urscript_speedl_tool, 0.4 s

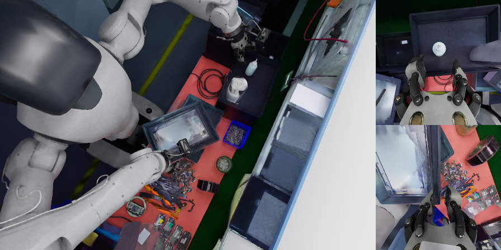R -66 860 47, 29 95 13, 42 0 -91, 26. L 273 795 514, 57 77 -30, -47 0 -88, 64. Camera 1098, 0 97 23, 100 0 0

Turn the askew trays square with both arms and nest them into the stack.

speedl(in_tool([0.000, 0.000, 0.000, 0.00, 0.00, 0.00]), a=5) # right
rq_move(199) # right
speedl(in_tool([0.042, -0.006, -0.054, -0.13, 0.17, -0.02]), a=5) # left
rq_move(119) # left
